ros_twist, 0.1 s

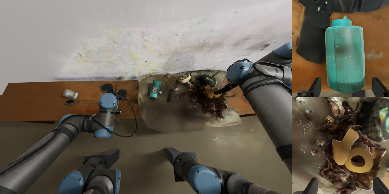R 469 -550 198, 0 2 -100, 49 -87 -1, 87. L 372 211 53, 6 25 -97, -24 -94 -26, 82. Camera 226 -33 757, 34 -2 -94, -3 -100 1

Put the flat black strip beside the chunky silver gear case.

right_twist: {linear: {x: 0.000, y: 0.000, z: 0.000}, angular: {x: 0.00, y: 0.00, z: 0.00}}
right_gripper: {position: 0.088}
left_twist: {linear: {x: 0.038, y: -0.174, z: 0.125}, angular: {x: -0.14, y: 0.02, z: -0.05}}
left_gripper: {position: 0.047}
